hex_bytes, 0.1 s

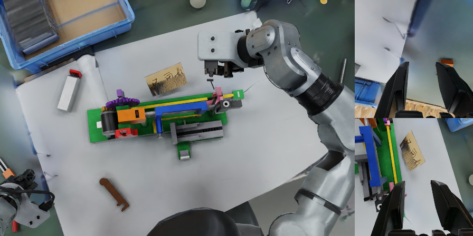R 66 631 228, -54 84 9, 2 -9 100, 31. L -362 784 -4, -16 91 39, -79 12 -61, 33. Camera 824, 0 98 18, 100 0 0

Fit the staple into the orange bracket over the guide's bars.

8008008008008008009B97F581F7FD7E27FA803958
